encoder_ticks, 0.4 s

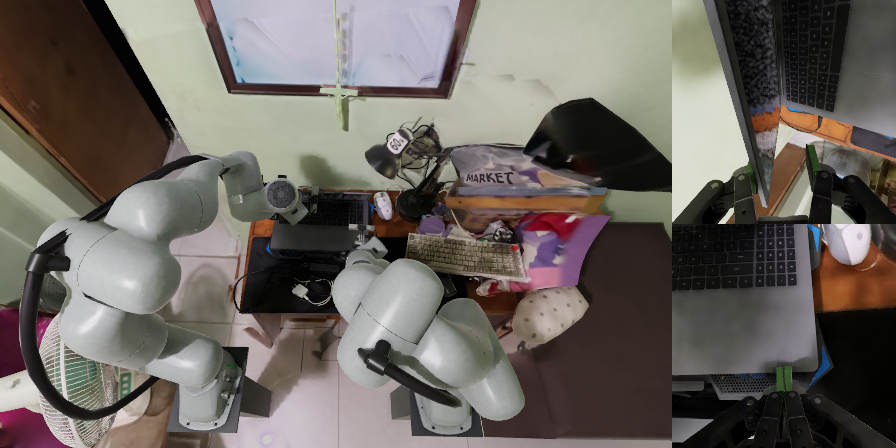R joints -74 -35 122 -161 3 200 58, 396 -104 55, 58 -1 -81, -3 -100 -1, 0. L joints -14 -1 -8 -141 62 156 14, 527 160 203, 55 16 -82, -84 4 -55, 50. Camera -153 -41 1170, 51 1 -86, 2 -100 -1
1208,1653,3439,218,2081,4326,2713,0,1888,2036,1953,446,2752,3818,2204,50

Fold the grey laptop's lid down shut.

1208,1644,3442,228,2083,4319,2715,0,1884,2040,1946,372,3008,3841,1916,51
